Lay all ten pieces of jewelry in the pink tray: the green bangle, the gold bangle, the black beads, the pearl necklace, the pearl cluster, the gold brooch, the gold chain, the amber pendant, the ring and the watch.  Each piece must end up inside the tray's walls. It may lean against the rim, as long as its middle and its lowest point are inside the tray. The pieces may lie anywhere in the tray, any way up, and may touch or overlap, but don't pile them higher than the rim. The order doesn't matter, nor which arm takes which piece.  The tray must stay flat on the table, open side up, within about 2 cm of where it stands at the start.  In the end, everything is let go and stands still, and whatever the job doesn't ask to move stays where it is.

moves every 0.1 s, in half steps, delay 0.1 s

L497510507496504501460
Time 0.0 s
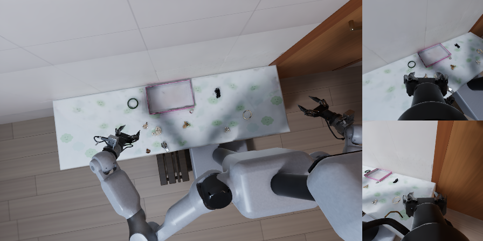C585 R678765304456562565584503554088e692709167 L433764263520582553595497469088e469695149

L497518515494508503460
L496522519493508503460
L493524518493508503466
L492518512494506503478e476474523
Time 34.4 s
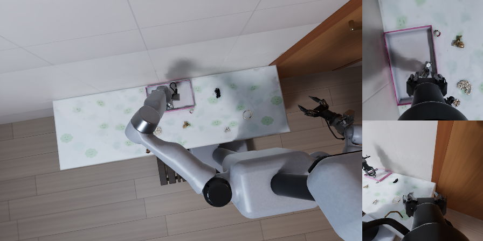C585 R678765304456562565584503554088e692709167 L477820306500600500504500400048e465667258

hold
L498488502
L498476502
L500468502
L500468500
L502480498
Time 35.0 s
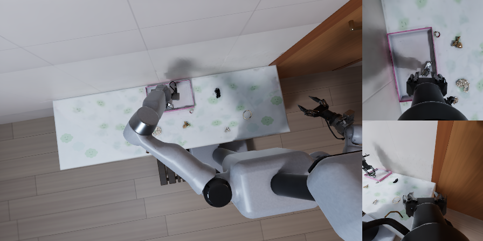C585 R678765304456562565584503554088e692709167 L476815306500600500504500400048e464664257

L505482493500496500493
L511480484498490500493
L515476483500488500495
L517476484500490500500
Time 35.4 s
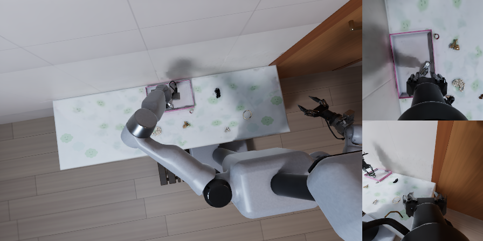C585 R678765304456562565584503554088e692709167 L477812304499600500509500400042e463661255

L518476486500490500500
L518476486500490498500
L513482491502494498500
L514492489502494500500
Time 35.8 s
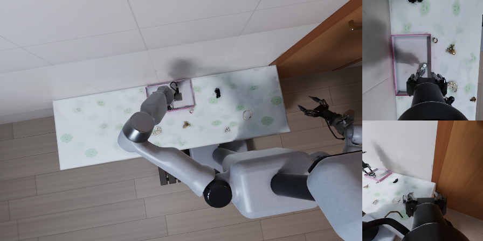C585 R678765304456562565584503554088e692709167 L480807301500600500516500401042e461659252

L519498482500492500500
L526498477500490498500
L524498479500490500500
L524498479500492500500
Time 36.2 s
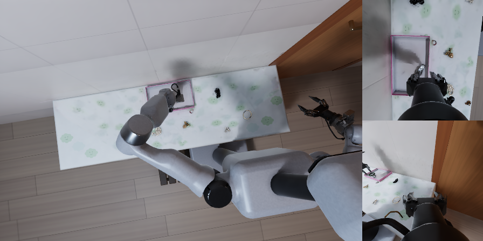C585 R678765304456562565584503554088e692709167 L483807298499600500523500403042e459658249

L526498479500492498500
L524500477500490498500
L516500487
L517500484500494500500e508488509
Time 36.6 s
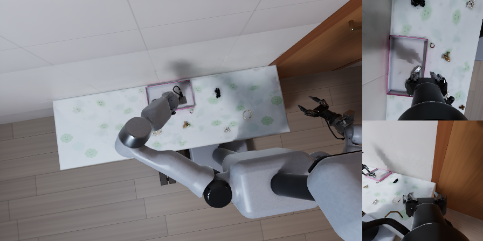C585 R678765304456562565584503554088e692709167 L486807294500600500529500404042e458659247

L519500480500492500500e508486511
L521500473500492500500
L519502474500492500500
L523502473500492500500e505492507
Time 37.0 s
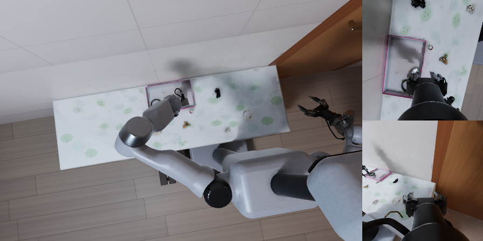C585 R678765304456562565584503554088e692709167 L490807290499600500534500406042e459657248

L526502475500490500500e511488514
L521500473498492500500
L511500484
L513500485500494500500
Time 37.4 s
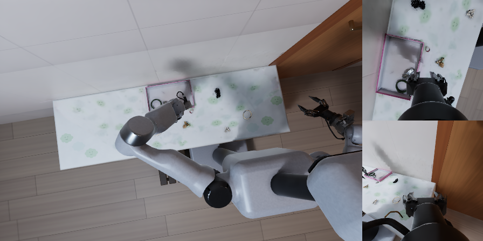C585 R678765304456562565584503554088e692709167 L494808286499600500540500409042e460656249

L519500480500492500500e516484519
L525502473500492498500e521478526
L517500474500492500500
L519500472498490500500
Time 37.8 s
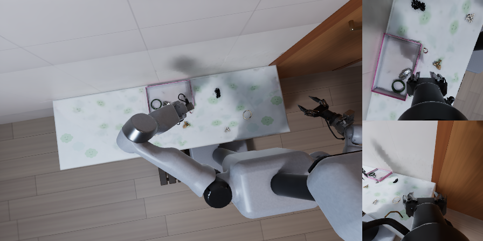C585 R678765304456562565584503554088e692709167 L497808282500600501546501411042e462655252

L521500473498492500500e516488519
L522502477500492500500e524482530
L511500484
L511500484498496500500
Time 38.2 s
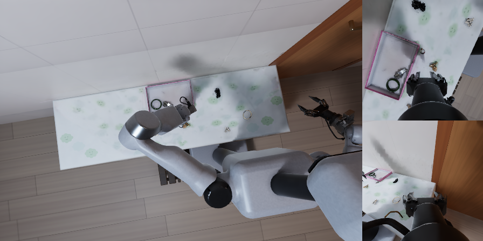C585 R678765304456562565584503554088e692709167 L501808278499600500552500414042e464653255

L513500485500494500500e520486520
L515500483500494500500e525484526
L509498482
L508500486500496500500
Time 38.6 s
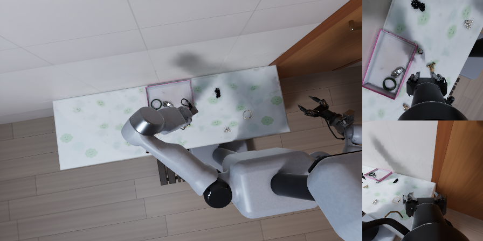C585 R678765304456562565584503554088e692709167 L503808275499600500555500417042e467652258

L510500488e518490517
L512500488500496500500e525486524
L506498489498498500500
L504500489500496500500
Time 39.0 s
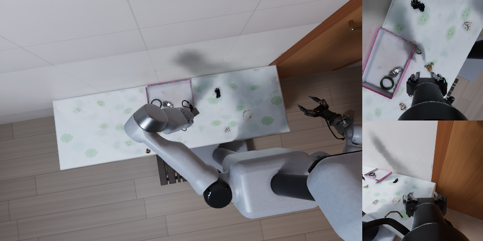C585 R678765304456562565584503554088e692709167 L505809273500600500558500418042e470651261

L506500491
L510500488500496500500e517492515
L510500490e522490520
L504498489498498500500
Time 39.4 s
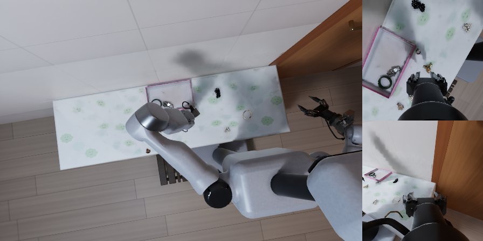C585 R678765304456562565584503554088e692709167 L506809272500600500560501420042e471650262

L504498491
L506500491500498500500
L508500490500496500500
L510500488e510498508
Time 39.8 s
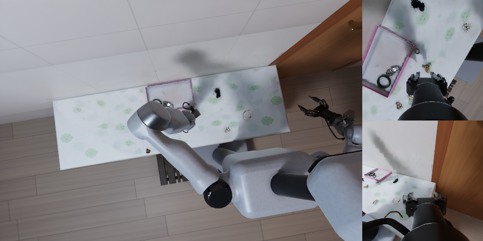C585 R678765304456562565584503554088e692709167 L507809270499600500561501421042e473650263

L507500493e512496512
L501500494
hold
hold
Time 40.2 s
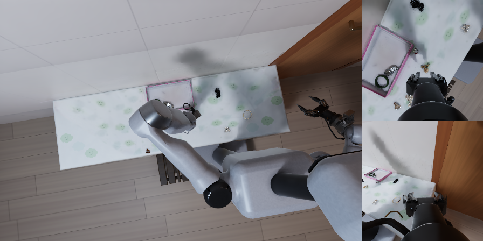C585 R678765304456562565584503554088e692709167 L508809269500600500562500422042e474650264

hold
L501510496500492500500
L503520493500486500500
L504524491500488500500
L504526497
L502530500
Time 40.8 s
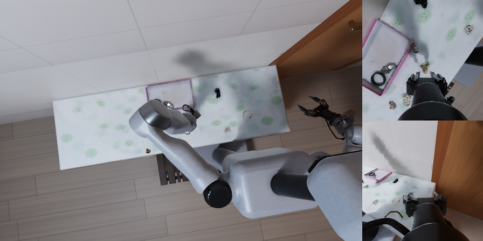C585 R678765304456562565584503554088e692709167 L509812268500600500567500426042e473654265

L498532502
L498522502
L498520502
L501524504
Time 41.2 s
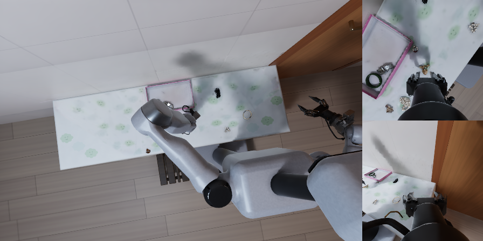C585 R678765304456562565584503554088e692709167 L509818268500600500568500427042e473659266

L500522502
L500514502
L500506502500500500495
L499502504500500500495
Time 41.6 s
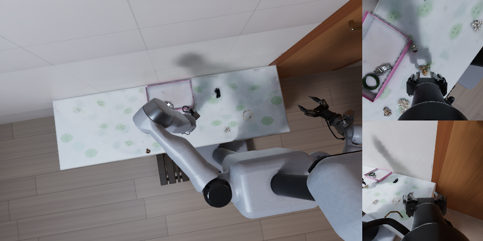C585 R678765304456562565584503554088e692709167 L509821267500600500568500427041e474661268

L501502504500500500492
L500500502500500500492
L500500500500500500492
L500500500500500500492
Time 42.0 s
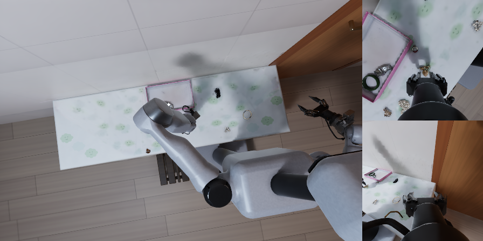C585 R678765304456562565584503554088e692709167 L509821268500600500568500427032e474662268

L500500500500500500492
L500500500500500500492
L500500500500500500492
L500500500500500500492
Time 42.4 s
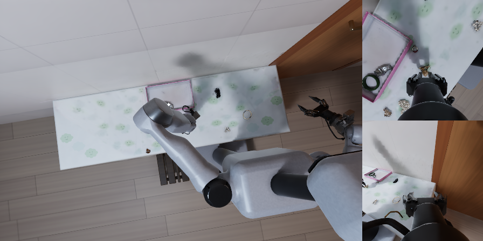C585 R678765304456562565584503554088e692709167 L509821268500600500568500427022e474662268

L500500500500500500492
L500500500500500500492
L500500500500500500495
L500500500500500500495
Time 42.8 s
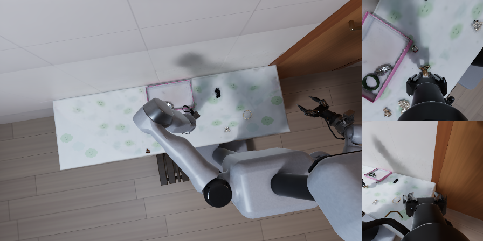C585 R678765304456562565584503554088e692709167 L509821268500600500568500427020e474661268

L500492500500500500506
L500482500
L500474500
L500470498
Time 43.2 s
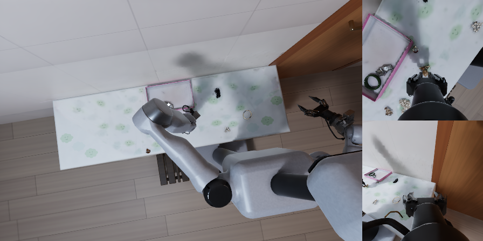C585 R678765304456562565584503554088e692709167 L509819268500600500568500426020e474660267

L500468498
L502478498
L501480496
L499474496
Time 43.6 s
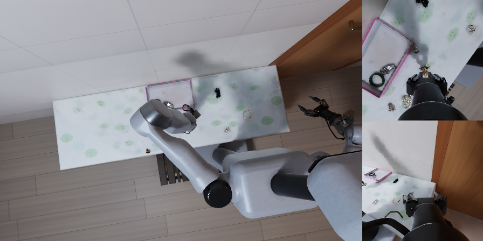C585 R678765304456562565584503554088e692709167 L509814269500600500568500426020e473655265

L500468498
L500468498
L501480496
L502492498
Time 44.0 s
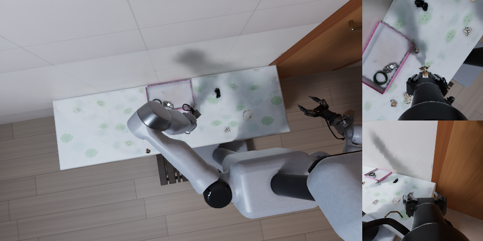C585 R678765304456562565584503554088e692709167 L509809268500600500568500426020e472650263

hold
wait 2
L496496509500504500500
L492494520500508500500
L488492531500510502500
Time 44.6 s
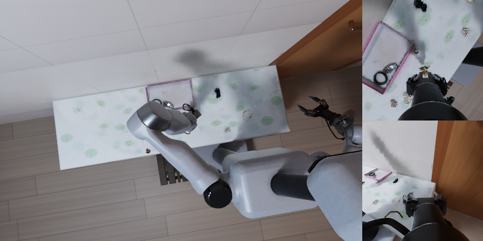C585 R678765304456562565584503554088e692709167 L509808269500600499566499425020e473649263

L486492533500510502500
L488492531502510500500
L485494529502510500500
L486496531502508502500e521486514
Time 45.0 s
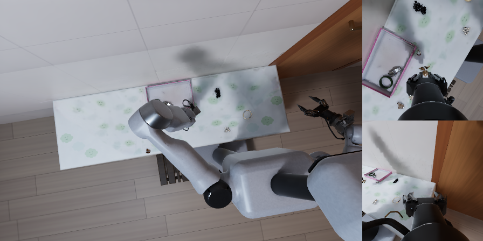C585 R678765304456562565584503554088e692709167 L507806274500600499561499421020e475646264

L487496535502510502500e526486517
L488496533500510502500
L486496533500510502500
L487496535502510500500
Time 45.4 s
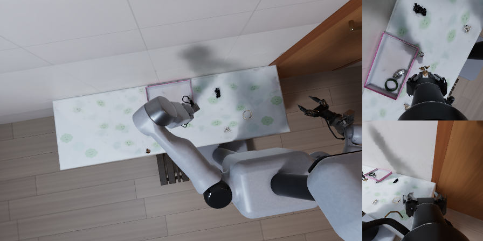C585 R678765304456562565584503554088e692709167 L505805279500600499555499417020e478644266

L487496535502510500500
L487496529502508502500
L490498531502508502500
L490500531500510500500
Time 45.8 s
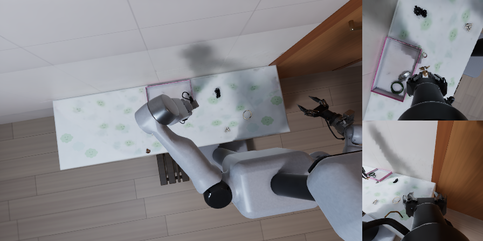C585 R678765304456562565584503554088e692709167 L503805285500600500549500413020e480643267

L487500535500510500500
L486500533502510500500
L486500531502510500500
L487502529500510502500
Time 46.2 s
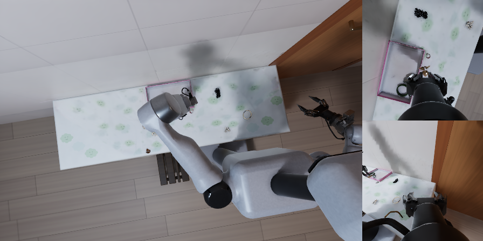C585 R678765304456562565584503554088e692709167 L501804291500600500543500410020e482643269

L488502531500510502500
L491502526500508500500
L489504529500508500500
L489508529500510500500
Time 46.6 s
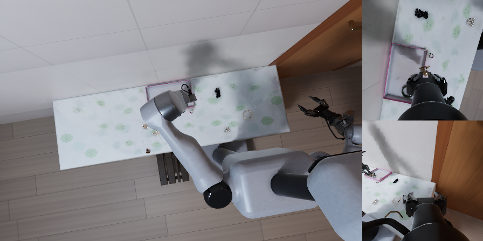C585 R678765304456562565584503554088e692709167 L499805296500600499537500407020e484643270

L488510531502510500500e499516506
L487512529502510500500e499516504
L491510528500510500500
L492510530500512500500
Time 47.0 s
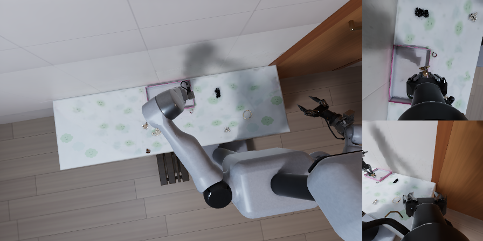C585 R678765304456562565584503554088e692709167 L497806301500600500530500405020e485645272

L492510532502512500500
L492508524500508500500
L496514511
L497520507500502500500
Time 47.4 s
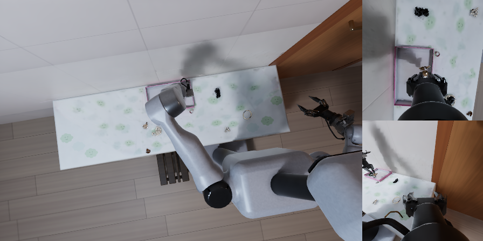C585 R678765304456562565584503554088e692709167 L496808306500600499524499403020e487648274

L501524504502504500500
L501520506
L503518504
L501516506500504500500
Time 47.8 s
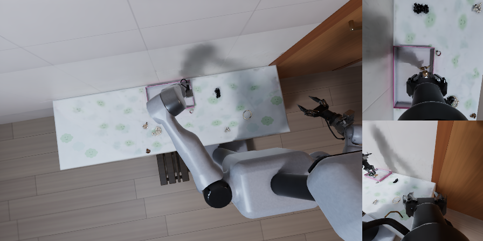C585 R678765304456562565584503554088e692709167 L495812306500600500522500403020e487651275

L501516506
L501514504e494516501
L503514504e492514500
L501512504
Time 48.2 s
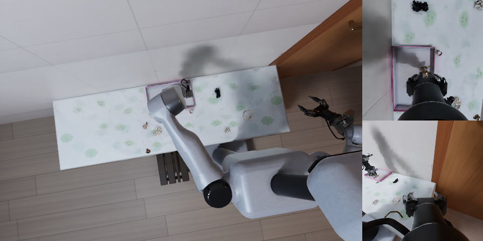C585 R678765304456562565584503554088e692709167 L495815306500600500521500402020e487654276

L500510502500502500500
L500510502
L500512502
L501512504
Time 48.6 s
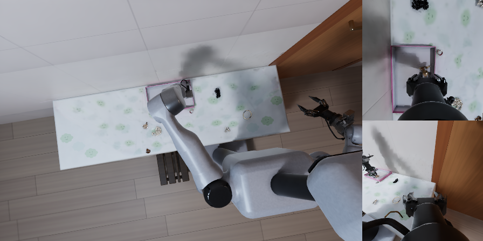C585 R678765304456562565584503554088e692709167 L495817306499600499520500402020e487656276

L503510504502504500500
L503510506
L503512504
L500512502500502500514
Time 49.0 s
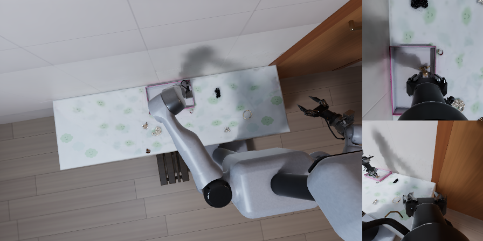C585 R678765304456562565584503554088e692709167 L495819307499600500519500402020e487657277

L503508504500502500512
L503504504500500500508
L503502504
hold
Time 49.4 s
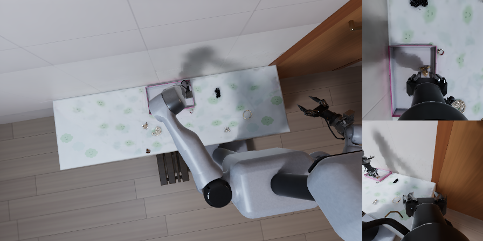C585 R678765304456562565584503554088e692709167 L495820307499600500519500402031e488659277

hold
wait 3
L500490500500500500537
L500476500500500500537
L500468500500500500526
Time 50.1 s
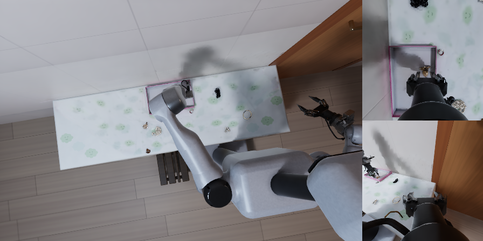C585 R678765304456562565584503554088e692709167 L495819307499600500519500402050e488658277

L498468498500498500508
L497470496
L498480498
L492484489500496500500
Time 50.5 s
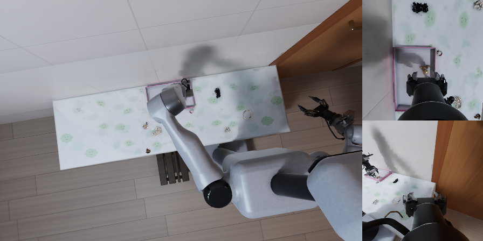C585 R678765304456562565584503554088e692709167 L496813308500600500519500402067e487653276

L486484480500492500500
L481482477500490500500
L484480479500490500500
L484480479500490500500
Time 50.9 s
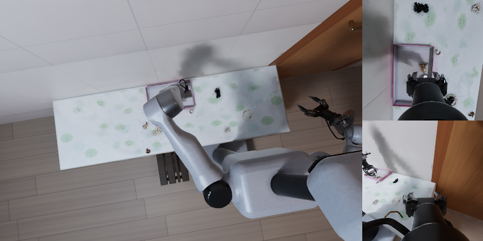C585 R678765304456562565584503554088e692709167 L493810304500600500524500403067e485650273

L486482480500490500500
L486482478500490500500
L489488486e480490480
L487494484502494500500e478496480
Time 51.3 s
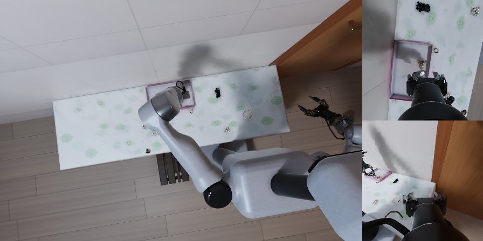C585 R678765304456562565584503554088e692709167 L490807300500600499531499405067e481647270

L488498480502492500500
L485500474500492500500
L482500473500492500500
L481500473500492500500
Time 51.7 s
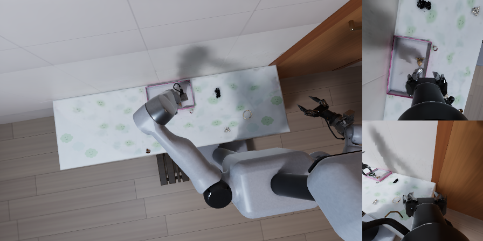C585 R678765304456562565584503554088e692709167 L488807297500600500536500407067e478646266

L481500473500492500500
L481500475500490500500
L482500473500490500500
L488500482
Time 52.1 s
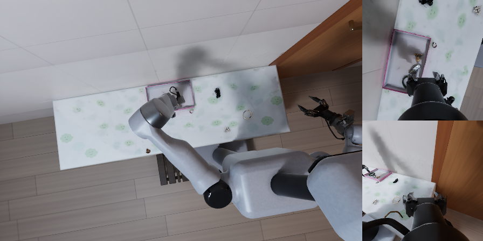C585 R678765304456562565584503554088e692709167 L484807292500600500541500409067e474646263

L488500482500494500500
L484500481500492502500
L481500473500492502500
L482500473500492500500e477500474
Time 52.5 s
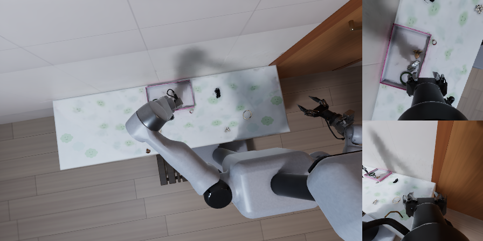C585 R678765304456562565584503554088e692709167 L481807288499600500546500411067e472645260

L482500473500492500500e474502472
L483500475500492500500
L485500476500492500500
L483500475500490500500
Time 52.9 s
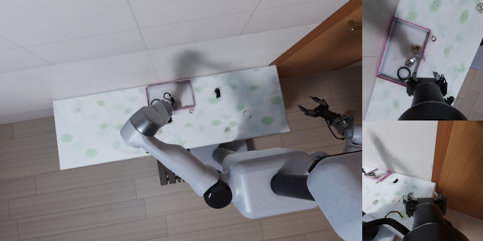C585 R678765304456562565584503554088e692709167 L478807283500600500551500414067e468646256

L489500484500494500500
L488500482500494500500
L486500480502494500500
L482500473500492500500
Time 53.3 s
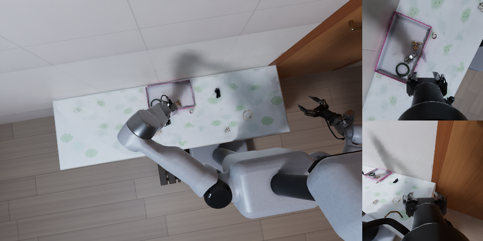C585 R678765304456562565584503554088e692709167 L475808279500600500555500416067e466646253

L483500475500492500500
L483500477500490500500
L482502473500490500500
L483500475502492500500
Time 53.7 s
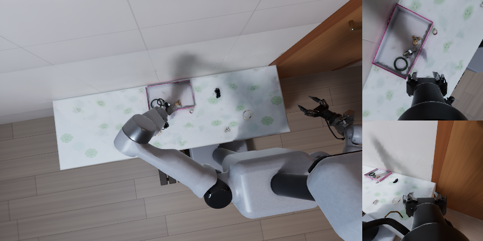C585 R678765304456562565584503554088e692709167 L472808274500600499560500420067e463645249

L485500474500492500500
L491500483
L491500485500496500500e488502478
L489500484502494500500e485502474
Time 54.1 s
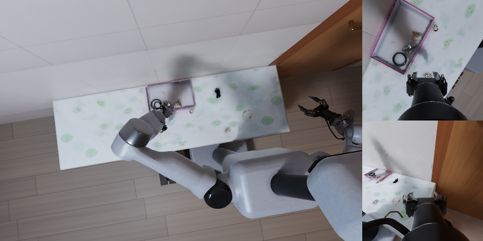C585 R678765304456562565584503554088e692709167 L469808270499600499564500423067e461645246

L490500482502492500500
L491500485
L493500485500496500500
L491500487500496500500
